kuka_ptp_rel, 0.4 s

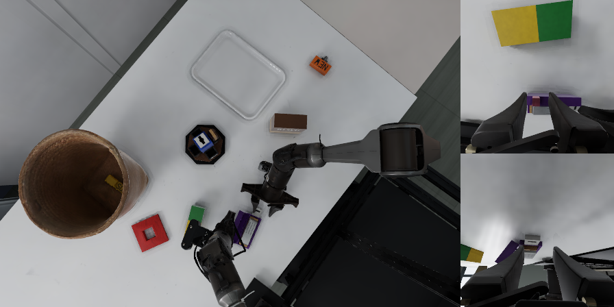R joints 44 116 -58 71 45 49, 195 60 34, -26 64 -73, -92 -40 -2, 44. L joints -23 94 -51 -5 53 -39, 243 190 72, -5 -3 -100, 29 -96 1, 34. Camera 335 44 938, 5 -6 -100, -77 -64 0

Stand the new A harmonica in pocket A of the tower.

R: PTP_REL {A1 -0.14, A2 -0.47, A3 0.08, A4 -0.52, A5 0.13, A6 0.56}
L: PTP_REL {A1 0.02, A2 -0.11, A3 -0.27, A4 0.05, A5 0.41, A6 -0.03}
L: GRIP(34.4)
